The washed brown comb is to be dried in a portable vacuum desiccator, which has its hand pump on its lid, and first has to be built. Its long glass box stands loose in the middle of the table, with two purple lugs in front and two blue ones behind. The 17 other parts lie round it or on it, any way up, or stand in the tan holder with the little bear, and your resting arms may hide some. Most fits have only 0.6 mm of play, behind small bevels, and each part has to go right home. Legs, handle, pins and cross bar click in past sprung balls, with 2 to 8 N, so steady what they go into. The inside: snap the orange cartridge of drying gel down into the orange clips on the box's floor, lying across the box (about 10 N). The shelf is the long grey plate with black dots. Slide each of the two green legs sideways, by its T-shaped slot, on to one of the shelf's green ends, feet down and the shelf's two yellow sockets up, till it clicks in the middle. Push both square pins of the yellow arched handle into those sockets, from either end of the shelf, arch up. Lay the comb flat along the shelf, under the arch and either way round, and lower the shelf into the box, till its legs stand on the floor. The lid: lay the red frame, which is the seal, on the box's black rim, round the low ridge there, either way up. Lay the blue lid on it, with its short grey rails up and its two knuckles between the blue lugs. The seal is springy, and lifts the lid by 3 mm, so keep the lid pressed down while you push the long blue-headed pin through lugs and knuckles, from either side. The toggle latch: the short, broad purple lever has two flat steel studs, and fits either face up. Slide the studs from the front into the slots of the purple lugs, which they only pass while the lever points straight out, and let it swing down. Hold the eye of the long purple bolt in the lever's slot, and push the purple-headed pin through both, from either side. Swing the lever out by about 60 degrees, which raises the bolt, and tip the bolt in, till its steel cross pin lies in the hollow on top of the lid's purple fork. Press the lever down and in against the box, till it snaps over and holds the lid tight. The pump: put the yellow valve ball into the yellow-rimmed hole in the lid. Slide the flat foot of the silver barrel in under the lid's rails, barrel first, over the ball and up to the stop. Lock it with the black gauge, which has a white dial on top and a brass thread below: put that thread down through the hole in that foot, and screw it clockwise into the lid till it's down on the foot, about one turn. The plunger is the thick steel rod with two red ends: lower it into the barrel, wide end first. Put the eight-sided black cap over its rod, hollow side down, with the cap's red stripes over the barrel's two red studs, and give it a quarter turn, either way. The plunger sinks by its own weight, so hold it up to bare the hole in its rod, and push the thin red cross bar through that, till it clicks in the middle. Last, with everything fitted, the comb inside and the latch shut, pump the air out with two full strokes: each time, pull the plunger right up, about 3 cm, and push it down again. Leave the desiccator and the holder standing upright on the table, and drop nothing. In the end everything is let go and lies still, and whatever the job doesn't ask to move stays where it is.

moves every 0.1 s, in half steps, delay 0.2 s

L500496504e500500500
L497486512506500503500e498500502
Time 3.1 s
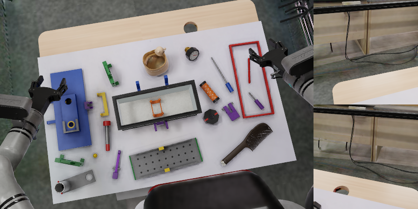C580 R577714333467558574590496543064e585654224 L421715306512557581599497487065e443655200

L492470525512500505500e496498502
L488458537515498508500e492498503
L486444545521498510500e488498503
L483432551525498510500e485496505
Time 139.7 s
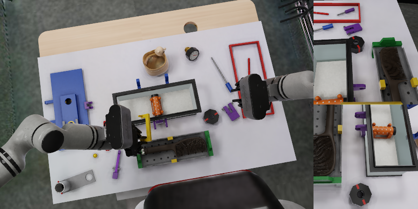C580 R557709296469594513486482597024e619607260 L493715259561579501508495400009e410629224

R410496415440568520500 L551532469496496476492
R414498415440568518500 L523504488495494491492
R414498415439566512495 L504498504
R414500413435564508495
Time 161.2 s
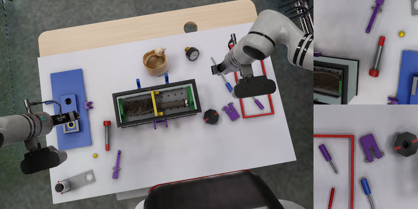C580 R550717315499600508402500482015e588612280 L440709277525594523408530476016e396607217

R531604509494506501500
R497576488
R489526487
R494502499
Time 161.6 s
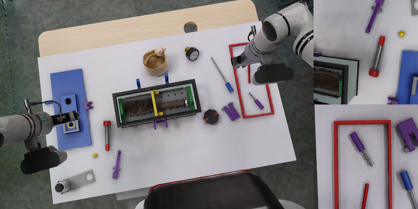C580 R564730321500600504401501485015e585619278 L440709277525594523408530476016e396607217

R498500500
R496500500
hold
hold
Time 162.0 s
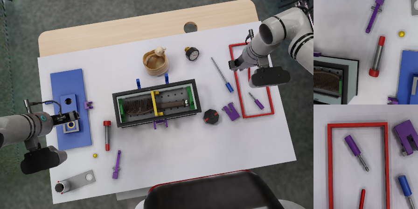C580 R563732320499600503401500486015e583621277 L440709277525594523408530476016e396607217

hold
hold
R504516476
R512528457496498500500
R525530452494498497500
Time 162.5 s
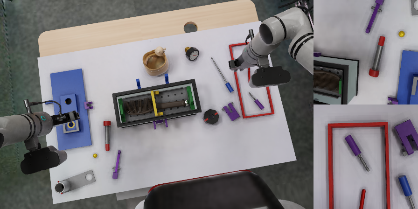C580 R563732320499600504401499486015e583621277 L440709277525594523408530476016e396607217

R519528472
R512530481
R508528485
R503524486
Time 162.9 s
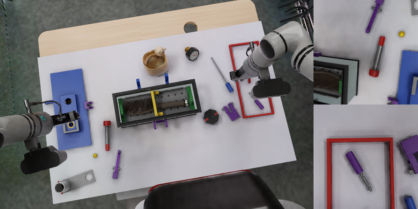C580 R566738313499600502401500485015e587624275 L440709277525594523408530476016e396607217

R505514492
R505512494
R504514496
R500516496
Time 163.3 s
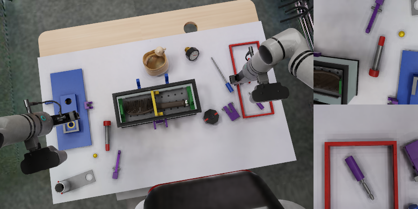C580 R566741311500600502401500485015e586626273 L440709277525594523408530476016e396607217

R498514496
R498512498
R498510498
R498506498
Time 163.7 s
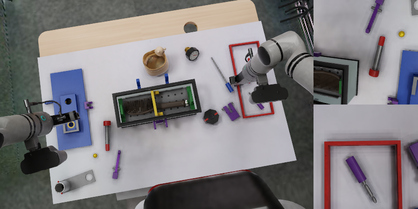C580 R567744311500600501401500485015e584628273 L440709277525594523408530476016e396607217

hold
R500502500498500500485e490504499
R500502500498500500485e488504499
R498502498498502500494
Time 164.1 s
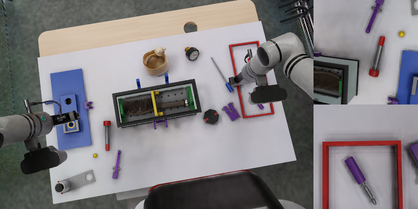C580 R567745311500600501401500485011e583629272 L440709277525594523408530476016e396607217

hold
hold
hold
hold
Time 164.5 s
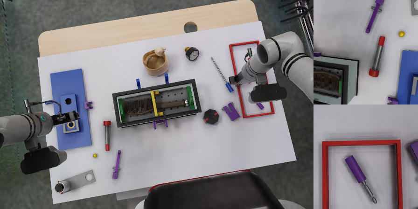C580 R567745311500600501401500486006e582629273 L440709277525594523408530476016e396607217

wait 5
R498478496
R498456496
R514444505
R518444506
R512468503
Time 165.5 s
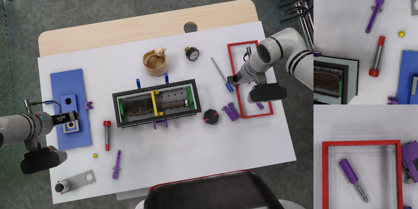C580 R564740310499600500401499486006e586626274 L440709277525594523408530476016e396607217

R512490505
R506498503
R504498500
R504498500
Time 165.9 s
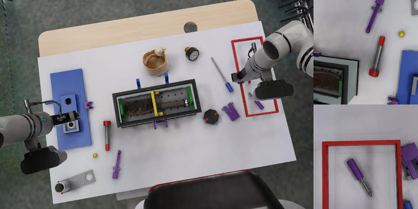C580 R566734311499600500401499486006e590622275 L440709277525594523408530476016e396607217

R506500501
R506500503
R506500503
hold
hold
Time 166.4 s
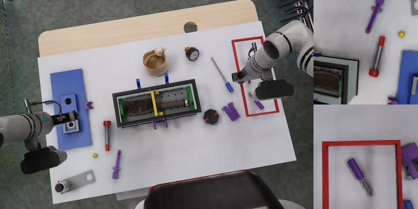C580 R566734311500600500401500486006e591621275 L440709277525594523408530476016e396607217

hold
R496450498500496500496
R493402493500492500496
R467406489504468498496
R436432472504446498496
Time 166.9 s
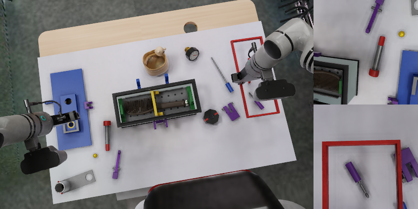C580 R564728309499600499401499484006e592618276 L440709277525594523408530476016e396607217

R406466457500432500496
R404488457502426498496
R393500447500426500496
R391500445500424500496
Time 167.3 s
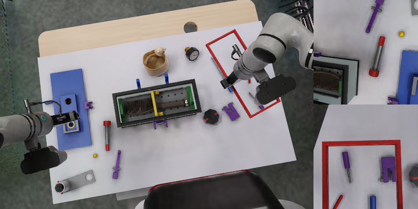C580 R550716303500600501416500446006e591610279 L440709277525594523408530476016e396607217

R391500445500424500496
R391500445500426500496e413520504
R391500445502426500496e408520497
R389502443500426500496
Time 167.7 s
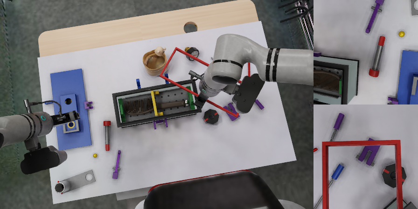C580 R528716292500600501458500409006e575611282 L440709277525594523408530476016e396607217

R399514448500432500496
R407526449500438500496
R447520467500464500496
R479506484500492500496
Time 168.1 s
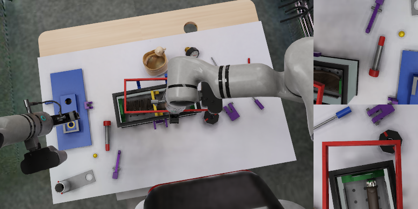C580 R507718282500600501509501400006e557614280 L440709277525594523408530476016e396607217

hold
hold
hold
hold
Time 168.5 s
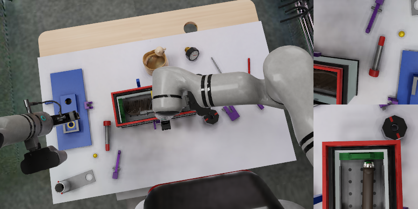C580 R502720279500600501518501402006e551616278 L440709277525594523408530476016e396607217

R502506502
R502510502
R500512500
R500514498
R500514498
R500514498
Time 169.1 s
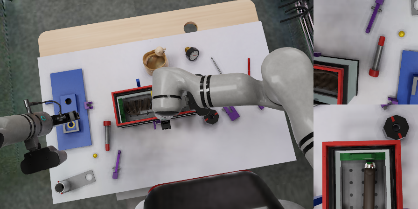C580 R503721279500600502518502402006e550617278 L440709277525594523408530476016e396607217

R500510498
R500508498
R500508500
R502508500
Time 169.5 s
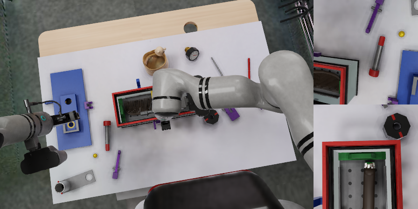C580 R503723279500600502518502402006e550618277 L440709277525594523408530476016e396607217

R502506498
R500506498
R500504498
hold
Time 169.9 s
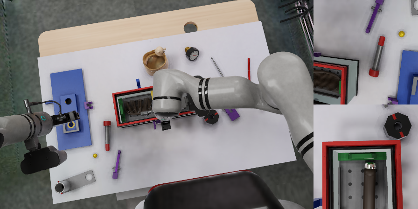C580 R503724279500600502518502402006e550619277 L440709277525594523408530476016e396607217

hold
hold
R500500500500500500514 L482518518503502510540
R500498500500500500507 L466536537504504518540
L470536537504506518535
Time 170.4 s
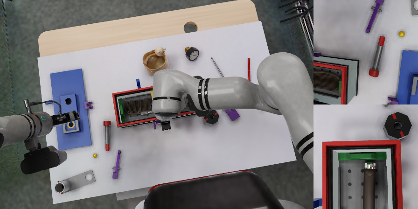C580 R503725279500600502518502402007e550619276 L439709278524594523407529476022e397608218

L472536536504504518516
L468538535504504520506
L473534534502504516500
L488520519501504508500
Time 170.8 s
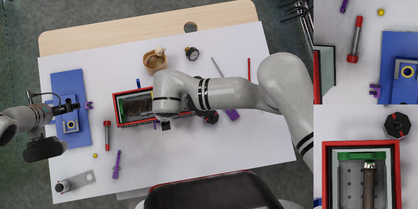C580 R503725279500600501518501402013e550619276 L432717286511596526404516479062e400612224

R500488500 L490516515501504508500
R500480500 L486518517501502510500
R500482502 L486518517501502508500
R500486502 L491516513501502506500
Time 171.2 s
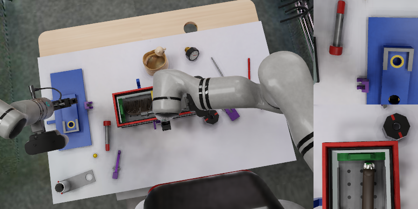C580 R503723279500600501518501402012e550618277 L427721290503596527402508481062e403615228

R498488500 L493512511501502506500
R498488500 L495508510
R500490500 L495508508502502504500
R500492502 L495508506
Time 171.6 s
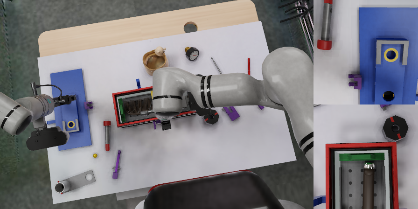C580 R503720279500600502518501402012e551616278 L425724293499596528402504482062e405617230

R500494502 L497508506500502504500
R498492500 L495508508
R498494500 L497506506500500504500
hold
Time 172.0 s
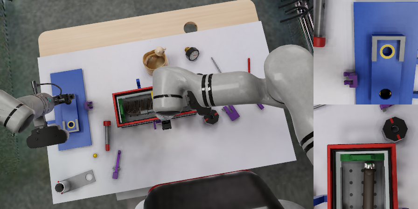C580 R503719279500600502518502402012e551615278 L423725295496596528401501483062e406618231

hold
hold
hold
hold
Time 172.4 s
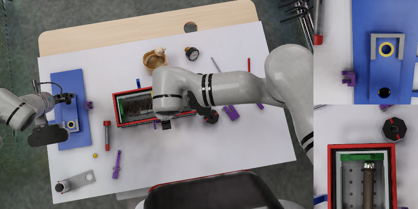C580 R503718279500600502518502402012e551615278 L423726295495596528402500483062e407619232

hold
L510522479
L517538466496502498500
L515534467494502497500
L510528483
L510532485
L508532485498500500500
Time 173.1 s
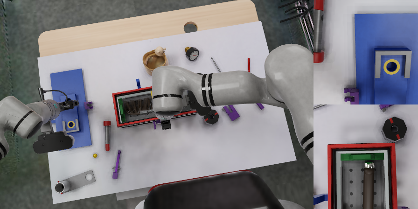C580 R503718279500600502518502402012e551615278 L426732290496596527401500483062e408622230

L505520492
L502516500
L500516502
L500516502
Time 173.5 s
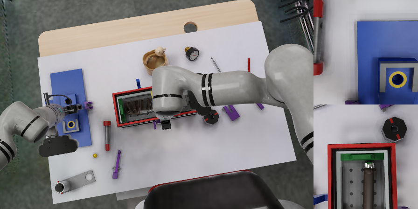C580 R503718279500600502518502402012e551615278 L427737288496596526401500483062e410626230

L502514502
L502510502
L502510502
L502510504
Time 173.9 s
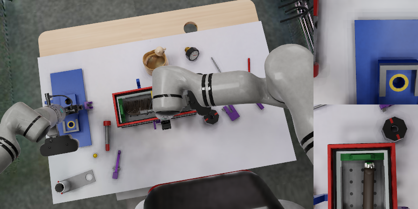C580 R503718279500600502518502402012e551615278 L426740288495596526401500483062e411627230

L502510504
L502506502
L500502500498500500460
L500502500498500500460
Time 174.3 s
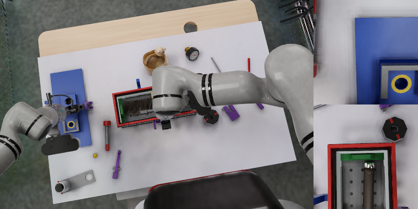C580 R503718279500600502518502402012e551615278 L426742289496596526401500484062e413628231

L500500502500498500460
L500500500500498500460
L500500500500500500460
hold
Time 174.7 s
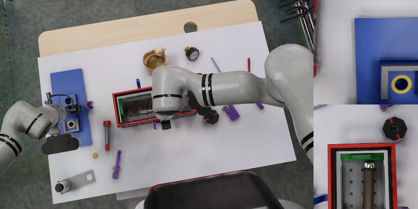C580 R503718279500600502518502402012e552615279 L426742289495597525401500483050e413628231

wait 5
R547492517503498506500 L500470500
R593484531505498515500 L500440500
R626482548509502515500 L491402507
R624482548508502517500 L487378509
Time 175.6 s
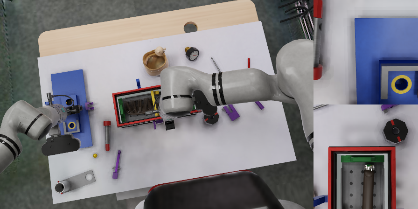C580 R508717280496600502520503402012e559613280 L428738288496597524401500483050e411626231

R622482544506502517500e663482472 L495372512502504502490
R624482544509504515500e655478451 L503374510502510502490
R623484540509504515500 L549406509500536502490
R623482538507502515500 L589438511498560502490
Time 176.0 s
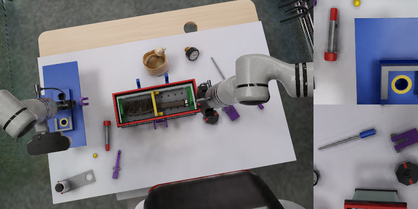C580 R531713289483598508521511403012e592608279 L429715288497597524401500486050e404612231

R623480540506504517500 L618470509494570499490
R625482540506506517500 L624490510494572501490
R578490524503508508500 L630496507496572500490
R527498507500512502500 L634496507498574496490
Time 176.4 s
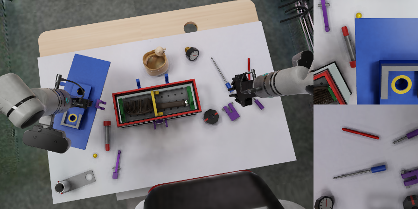C580 R555709297471595512523520405012e614599267 L447705289505598520405499530050e406605239

R494498497 L630496507500574496490
R500502498 L632498505503574494490
L632500503505574492490
L632502503505572492490
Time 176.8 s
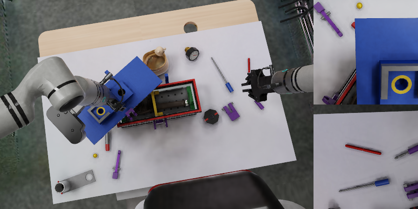C580 R561708299469594515518521404012e619596262 L473705290516598513436500577050e419607251

R500502496 L604538502503554494490
R500502496 L578574500501536494490
L537554494498516498490
L519514494
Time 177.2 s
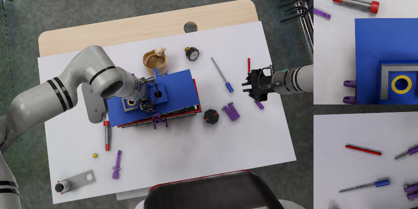C580 R561708299469594515518521404012e619596262 L495710291524597507478499598050e433612258

L504498502
L502496504
L504496504
L504496504
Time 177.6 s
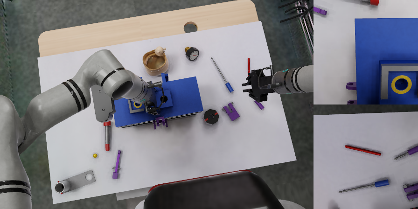C580 R562708299469594515518521404012e619596262 L498715290525597504482500598050e437616258

L502496504
L502498504
L502498504
L502496504
L504496502
L504498502
L502498504
L502498504
L502496504
L504496502
L504496502
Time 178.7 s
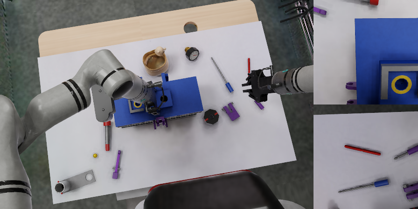C580 R561708299469594515518521404012e619596262 L498715290525597504482500598050e437616258

L502498504
L502498504
L502498504
L502496502
L502496502
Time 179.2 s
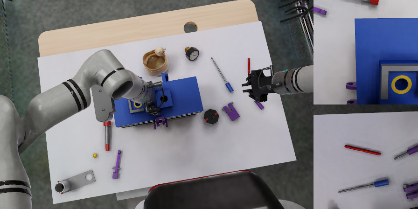C580 R561708299469594515518521404012e619596262 L498715290525597504482500598050e437616258

L502498504
L502498504
L502498504
L502498504
L502498502
L504498502
L504502502
L502506504502500498490
L502506504
L500506502
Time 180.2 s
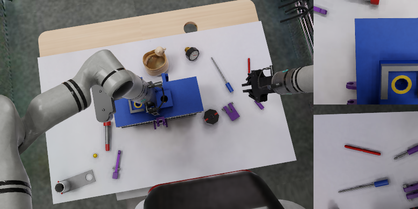C580 R561708299469594515518521404012e619596262 L498715290525597505482500598050e437616258

L502508502
L502508504
L502506504
L502504502
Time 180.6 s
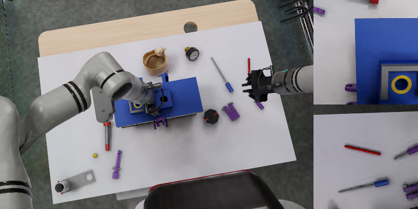C580 R561708299469594515518521404012e619596262 L498717290525597505482500598050e437617258

L502506502
L502506502
L502506502
L502506502
